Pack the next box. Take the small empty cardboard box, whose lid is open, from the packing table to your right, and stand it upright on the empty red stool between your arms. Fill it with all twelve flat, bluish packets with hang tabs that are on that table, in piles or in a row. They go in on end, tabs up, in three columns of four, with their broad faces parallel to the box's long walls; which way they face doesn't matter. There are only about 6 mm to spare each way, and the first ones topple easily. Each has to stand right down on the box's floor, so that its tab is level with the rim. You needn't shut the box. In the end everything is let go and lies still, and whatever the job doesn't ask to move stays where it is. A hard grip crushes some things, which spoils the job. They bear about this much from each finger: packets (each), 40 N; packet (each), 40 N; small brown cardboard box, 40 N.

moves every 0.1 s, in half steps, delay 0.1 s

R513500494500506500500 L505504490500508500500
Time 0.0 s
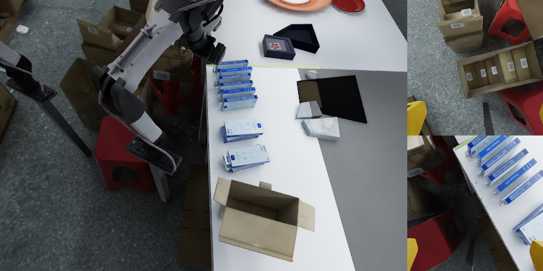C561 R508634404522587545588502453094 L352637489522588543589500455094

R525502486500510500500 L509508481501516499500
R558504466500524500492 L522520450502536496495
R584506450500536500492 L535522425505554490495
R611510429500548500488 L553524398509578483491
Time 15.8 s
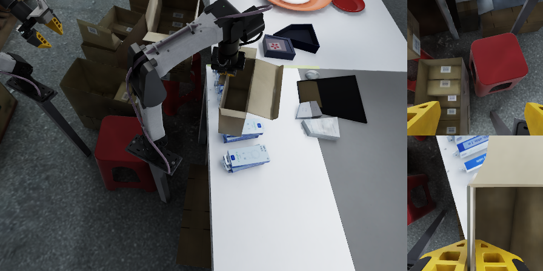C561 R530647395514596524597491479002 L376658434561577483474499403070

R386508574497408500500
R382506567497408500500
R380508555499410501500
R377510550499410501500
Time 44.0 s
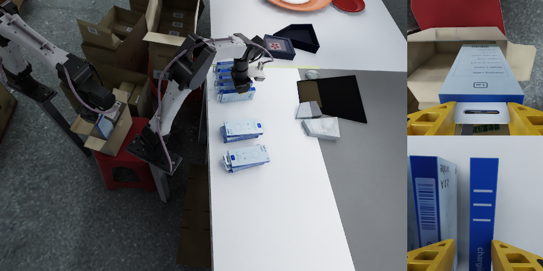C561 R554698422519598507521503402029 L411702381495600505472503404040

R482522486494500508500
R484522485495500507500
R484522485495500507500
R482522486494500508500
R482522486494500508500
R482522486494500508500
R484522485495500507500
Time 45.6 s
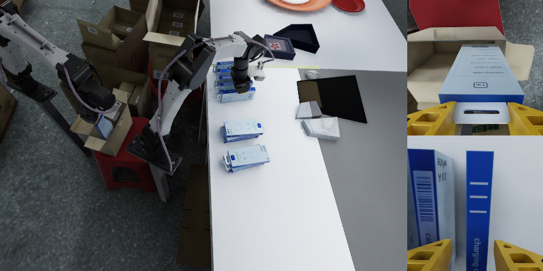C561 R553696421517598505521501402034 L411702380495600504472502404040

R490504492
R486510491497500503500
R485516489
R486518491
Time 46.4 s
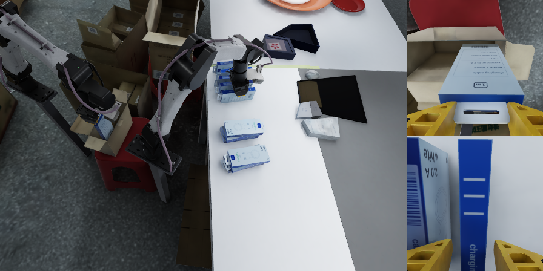C561 R552699420516599504521500402034 L411702380495600504472502404040

R494506497499500501494
R496506498
R496506498
R496506498
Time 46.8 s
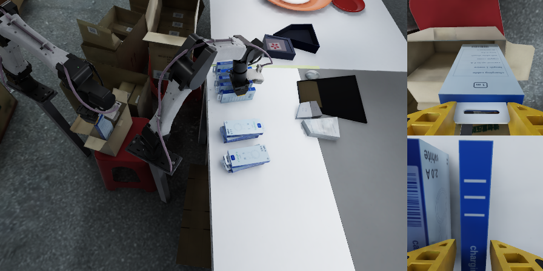C561 R552700420516599504521501402027 L411702380495600504472502404040

R496504498
R496502498
R496502498
R496502498
R496502498
R496502498
R496502498
R496502498
R496502498
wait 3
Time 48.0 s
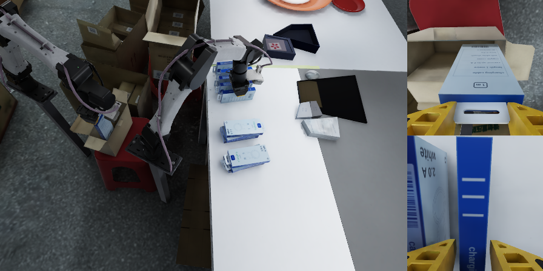C561 R552700420516599504521500402027 L411702380495600504472502404040

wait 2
R500498500501500499495 L501508501
R500498500501500499495 L500518503
R501496501501500499490 L496538504499498501500
R504492504503500497490 L493554507
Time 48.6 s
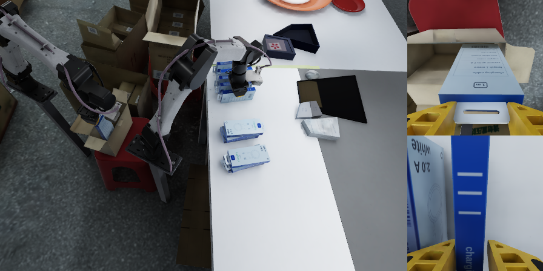C561 R551701419515599503521500402021 L411703380496600503472502404040

R504492504503500497493 L488568505498498504500
R504492504503500497494 L487580504498498507500
R503482503503500497495 L487590504500498508500
R503470503501500499495 L484594504501498510500
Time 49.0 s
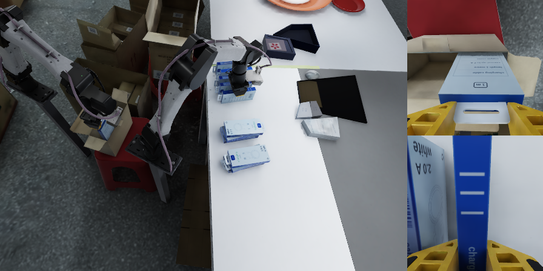C561 R551701419515599503521500402018 L411713380498600501472501404040

R489436499503500500505 L487586504498498507500
R480404502 L491578502496498504500
R446382500508504500500 L496570504491498502500
R415370499513508499500 L500566506489498499500
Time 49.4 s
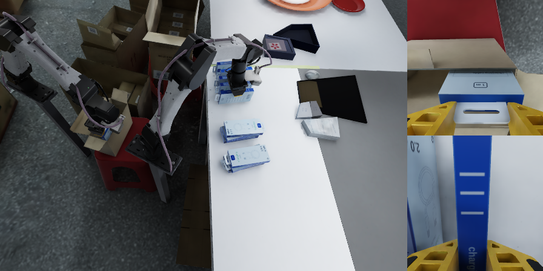C561 R547697416510599499521496402018 L411725379499600499472499404040

R380386499512512510500 L498554507490498501500
R355414492510516523500 L494542505494498505500
R340454491508524541500 L493528504498500507500
R333474492506530551500 L493522504498500507500
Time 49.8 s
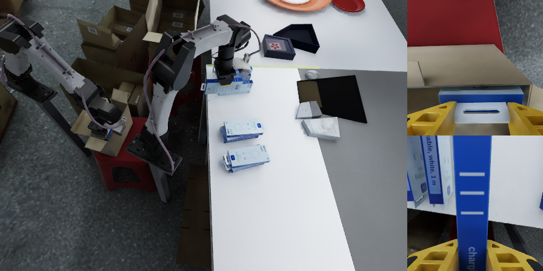C561 R529680414505600500518499402018 L412732380501600494473495404040

R329482496506534560500 L493518504
R325484498507536564500 L494516503
R322484500507538567500 L494516503
R319482500507540570500 L494516503
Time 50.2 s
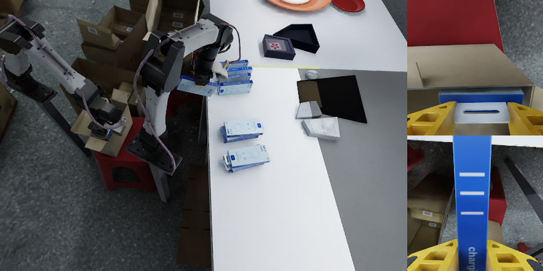C561 R507679411481598499507500400018 L412732380501600494473495404040

R334480502505538565500 L494512503498500504514
R353478505504536561500 L499506501499500501506
R391478508506528548500 L500488500
R420478510507522537500 L500472503
